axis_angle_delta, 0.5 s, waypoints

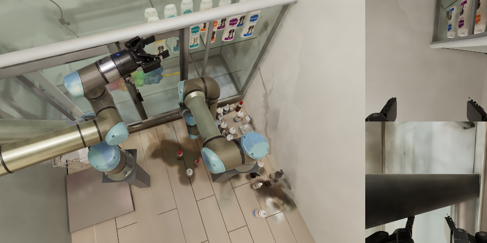R 541 -33 294, 73 21 -65, -63 -18 -76, 40. L 296 43 1169, 50 -86 0, 86 50 -9, 87. Camera -210 6 1642, 41 -3 -91, -7 -100 0

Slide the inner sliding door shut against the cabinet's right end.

right position: 0.5 -1.2 0.4; rotation: -0.19 -0.96 -0.22 0.3; gripper: 3.9
left position: 0.0 0.0 0.0; rotation: 0.82 -0.44 -0.36 0.1; gripper: 8.8
